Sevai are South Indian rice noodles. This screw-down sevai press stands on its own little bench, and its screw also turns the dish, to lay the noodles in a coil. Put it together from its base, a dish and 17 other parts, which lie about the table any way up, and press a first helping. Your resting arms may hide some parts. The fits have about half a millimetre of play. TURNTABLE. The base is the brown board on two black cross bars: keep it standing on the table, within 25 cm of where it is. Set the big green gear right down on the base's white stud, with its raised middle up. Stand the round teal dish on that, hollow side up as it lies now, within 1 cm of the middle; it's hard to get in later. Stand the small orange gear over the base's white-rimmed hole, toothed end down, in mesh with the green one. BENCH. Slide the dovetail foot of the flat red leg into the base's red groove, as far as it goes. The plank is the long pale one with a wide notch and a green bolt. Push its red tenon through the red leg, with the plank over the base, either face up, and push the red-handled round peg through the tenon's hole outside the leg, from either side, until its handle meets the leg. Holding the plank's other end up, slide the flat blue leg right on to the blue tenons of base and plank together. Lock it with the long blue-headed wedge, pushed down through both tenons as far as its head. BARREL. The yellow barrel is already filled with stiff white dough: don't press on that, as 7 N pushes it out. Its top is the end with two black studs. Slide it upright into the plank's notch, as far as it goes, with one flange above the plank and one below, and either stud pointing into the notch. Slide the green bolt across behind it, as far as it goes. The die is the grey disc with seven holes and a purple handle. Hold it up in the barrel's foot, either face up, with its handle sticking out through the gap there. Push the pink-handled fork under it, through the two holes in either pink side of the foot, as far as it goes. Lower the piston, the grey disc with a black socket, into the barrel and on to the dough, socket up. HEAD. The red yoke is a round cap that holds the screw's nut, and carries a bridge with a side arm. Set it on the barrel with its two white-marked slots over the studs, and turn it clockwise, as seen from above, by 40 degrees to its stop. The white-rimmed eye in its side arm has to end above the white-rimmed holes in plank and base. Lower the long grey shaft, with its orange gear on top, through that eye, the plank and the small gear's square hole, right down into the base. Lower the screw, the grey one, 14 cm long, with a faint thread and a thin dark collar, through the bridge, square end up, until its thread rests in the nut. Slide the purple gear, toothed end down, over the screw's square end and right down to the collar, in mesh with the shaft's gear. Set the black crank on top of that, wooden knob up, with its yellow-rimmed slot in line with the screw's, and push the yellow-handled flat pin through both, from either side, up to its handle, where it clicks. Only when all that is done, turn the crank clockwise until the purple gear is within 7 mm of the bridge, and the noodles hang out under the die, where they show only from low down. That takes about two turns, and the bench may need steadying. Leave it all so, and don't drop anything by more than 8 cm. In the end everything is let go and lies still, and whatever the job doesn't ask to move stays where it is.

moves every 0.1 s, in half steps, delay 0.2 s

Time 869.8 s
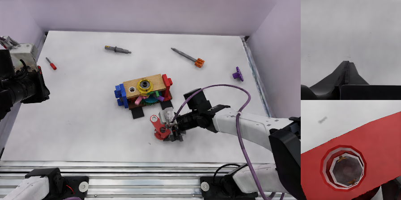C563 R516668300417553484476493597062 L419624323494572569600500509000

R501502461483492504490
R501502461483494504490
R501502461483494504490
R501500463483494504490
R499498471486494503490
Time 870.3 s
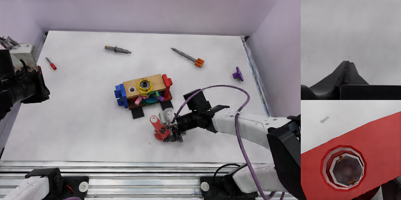C563 R516669300417553483476494597062 L419624323494572569600500509000

R501498479490496500490
R501500487494498499490
R502502493
hold
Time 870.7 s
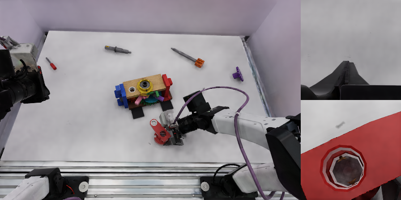C563 R516669296416550478474499596062 L419624323494572569600500509000

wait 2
R500508502
R500512502
R501512504
R499514506
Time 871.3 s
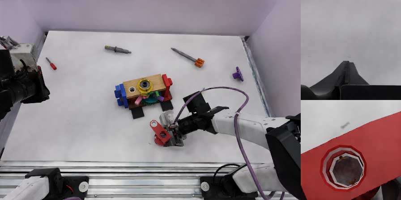C563 R516669295416550477473500596062 L419624323494572569600500509000

R497514511506500501490
R497512511507500502490
R497508513507500502490
R495502514507502502490
